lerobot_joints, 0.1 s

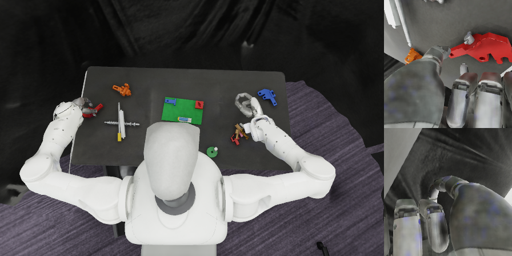R joints 59 -77 0 100 -22 -23 19, 472 -285 175, 48 84 -24, -78 54 31, 0, tips -31 -95 187, -32 -99 188, -17 -77 100, 3 -78 93, 23 -84 83. L joints 67 -73 5 73 -67 13 -19, 478 471 56, 6 -32 -95, 69 70 -19, 35, tips -46 74 198, -45 118 199, -20 75 101, 1 77 96, 18 80 85. Camera -9 -42 1240, 30 -2 -95, -2 -100 1
{"right_j1.pos": 59.2, "right_j2.pos": -77.5, "right_j3.pos": -0.2, "right_j4.pos": 99.8, "right_j5.pos": -22.3, "right_j6.pos": -22.8, "right_j7.pos": 19.4, "right_grip.pos": 0, "right_thumb_x.pos": -31.1, "right_thumb_y.pos": -95.0, "right_thumb_z.pos": 187.5, "right_index_x.pos": -31.6, "right_index_y.pos": -98.9, "right_index_z.pos": 187.7, "right_middle_x.pos": -17.2, "right_middle_y.pos": -77.3, "right_middle_z.pos": 99.8, "right_ring_x.pos": 2.7, "right_ring_y.pos": -78.4, "right_ring_z.pos": 93.2, "right_little_x.pos": 22.6, "right_little_y.pos": -83.7, "right_little_z.pos": 83.4, "left_j1.pos": 67.4, "left_j2.pos": -73.1, "left_j3.pos": 4.6, "left_j4.pos": 73.3, "left_j5.pos": -67.4, "left_j6.pos": 12.8, "left_j7.pos": -18.8, "left_grip.pos": 36, "left_thumb_x.pos": -45.5, "left_thumb_y.pos": 73.6, "left_thumb_z.pos": 198.5, "left_index_x.pos": -44.6, "left_index_y.pos": 118.1, "left_index_z.pos": 199.1, "left_middle_x.pos": -19.6, "left_middle_y.pos": 74.9, "left_middle_z.pos": 100.6, "left_ring_x.pos": 0.8, "left_ring_y.pos": 77.0, "left_ring_z.pos": 95.7, "left_little_x.pos": 18.0, "left_little_y.pos": 80.4, "left_little_z.pos": 85.3}

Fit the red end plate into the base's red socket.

{"right_j1.pos": 59.0, "right_j2.pos": -77.5, "right_j3.pos": 0.0, "right_j4.pos": 99.5, "right_j5.pos": -21.1, "right_j6.pos": -22.4, "right_j7.pos": 20.2, "right_grip.pos": 0, "right_thumb_x.pos": -31.2, "right_thumb_y.pos": -94.9, "right_thumb_z.pos": 187.5, "right_index_x.pos": -31.6, "right_index_y.pos": -98.9, "right_index_z.pos": 187.6, "right_middle_x.pos": -17.2, "right_middle_y.pos": -77.3, "right_middle_z.pos": 99.8, "right_ring_x.pos": 2.7, "right_ring_y.pos": -78.4, "right_ring_z.pos": 93.2, "right_little_x.pos": 22.6, "right_little_y.pos": -83.7, "right_little_z.pos": 83.4, "left_j1.pos": 67.6, "left_j2.pos": -73.0, "left_j3.pos": 4.6, "left_j4.pos": 72.8, "left_j5.pos": -67.6, "left_j6.pos": 13.1, "left_j7.pos": -18.8, "left_grip.pos": 37, "left_thumb_x.pos": -45.5, "left_thumb_y.pos": 73.6, "left_thumb_z.pos": 198.5, "left_index_x.pos": -44.6, "left_index_y.pos": 118.1, "left_index_z.pos": 199.1, "left_middle_x.pos": -19.6, "left_middle_y.pos": 74.9, "left_middle_z.pos": 100.6, "left_ring_x.pos": 0.8, "left_ring_y.pos": 76.9, "left_ring_z.pos": 95.7, "left_little_x.pos": 18.0, "left_little_y.pos": 80.4, "left_little_z.pos": 85.3}
